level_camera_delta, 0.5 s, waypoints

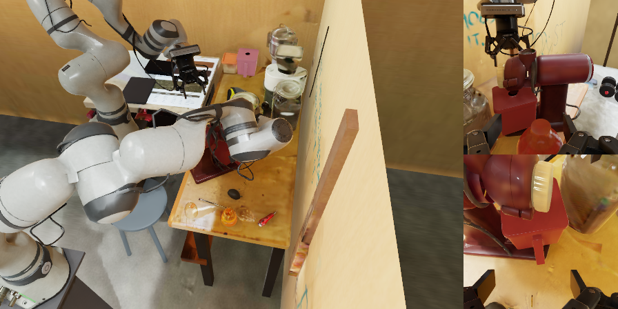R 41 932 754, -27 84 47, 86 -1 51, 88. L -150 863 1003, 29 36 -88, -95 -1 -32, 75. Camera 1080, 0 78 63, 100 0 0

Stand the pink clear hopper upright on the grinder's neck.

R450439450514546504500 L493538505480505493501
